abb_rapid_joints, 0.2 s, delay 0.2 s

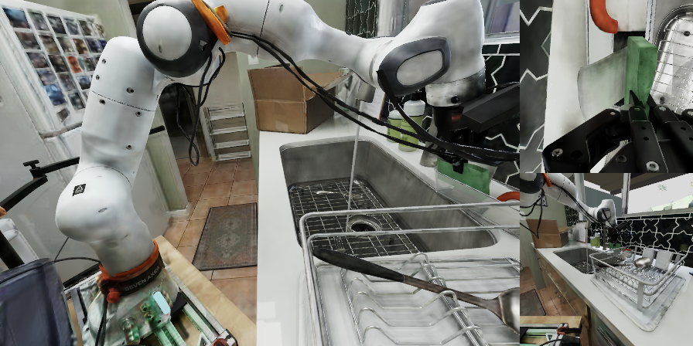R joints -22 30 -23 -84 18 131 -106, 595 -504 349, 25 -20 -95, -79 53 -31, 6. Camera -52 -550 626, 60 67 -43, 70 -70 -12
MoveAbsJ [-22.2,30.4,-23.2,-84.1,18.0,130.5,-106.5], vmax, fine, tool0;
g_MoveTo 6.3;

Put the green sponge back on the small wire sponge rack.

MoveAbsJ [-22.3,30.7,-23.0,-84.4,18.1,131.1,-106.6], vmax, fine, tool0;
g_MoveTo 0.0;
